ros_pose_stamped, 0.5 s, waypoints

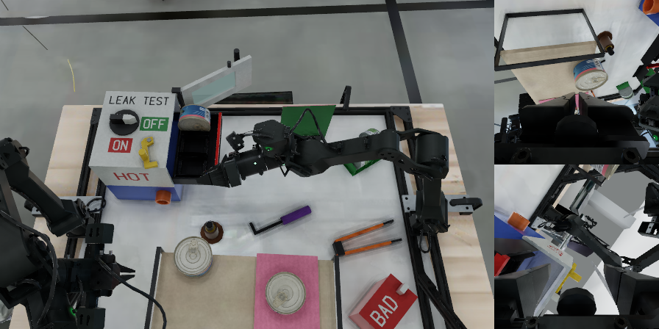R 55 110 223, -22 96 -17, -57 1 82, 68. L -170 243 272, 16 -57 -81, 98 -3 21, 0. Camera -304 9 1034, 43 0 -90, -1 -100 -1
right_pose: {position: {x: 0.0550, y: 0.1103, z: 0.2232}, orientation: {x: -0.301, y: 0.702, z: 0.635, w: 0.115}}
right_gripper: {position: 0.0677}
left_pose: {position: {x: -0.1705, y: 0.2426, z: 0.2715}, orientation: {x: 0.702, y: 0.641, z: -0.141, w: 0.276}}
left_gripper: {position: 0.0000}

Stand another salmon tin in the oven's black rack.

right_pose: {position: {x: -0.0798, y: 0.0962, z: 0.1661}, orientation: {x: -0.131, y: 0.694, z: 0.695, w: -0.135}}
right_gripper: {position: 0.0678}
left_pose: {position: {x: -0.1705, y: 0.2426, z: 0.2716}, orientation: {x: 0.702, y: 0.641, z: -0.141, w: 0.276}}
